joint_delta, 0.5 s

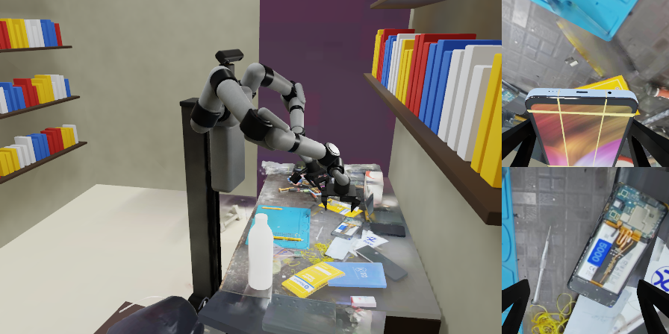R joints -61 31 -76 -85 9 24 -55, 499 -45 106, -6 27 -96, 97 22 0, 89. L joints -53 56 -89 -126 -56 27 -63, 394 119 101, 31 10 -95, -61 78 -11, 76. Torso joints 656. Base. Camera 651 -1326 725, -34 87 -34, 93 37 0

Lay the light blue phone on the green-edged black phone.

R544438555539570691594501 L542542577500596617527460 B500500500
